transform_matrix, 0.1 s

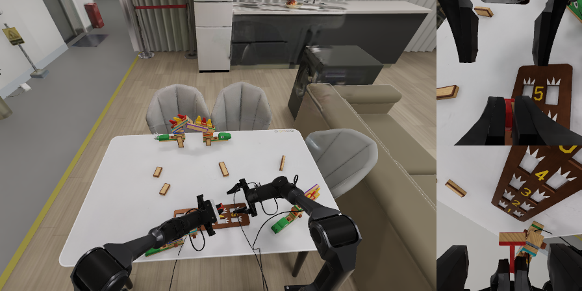R 331 -62 140, 8 79 -60, -84 -27 -47, 64. L 301 3 142, 52 -70 -49, -84 -29 -46, 5. Camera -68 23 907, 69 -3 -72, -5 -100 0
right matrix: 0.537 -0.840 0.082 0.331 -0.545 -0.272 0.793 -0.062 -0.644 -0.470 -0.604 0.140; gripper: 0.064
left matrix: -0.180 -0.836 0.519 0.301 -0.653 -0.293 -0.698 0.003 0.736 -0.464 -0.493 0.142; gripper: 0.005

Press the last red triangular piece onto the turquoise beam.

right matrix: 0.548 -0.835 0.039 0.318 -0.500 -0.290 0.816 -0.057 -0.671 -0.467 -0.576 0.150; gripper: 0.065
left matrix: -0.183 -0.836 0.518 0.301 -0.654 -0.290 -0.699 0.003 0.734 -0.466 -0.494 0.142; gripper: 0.000
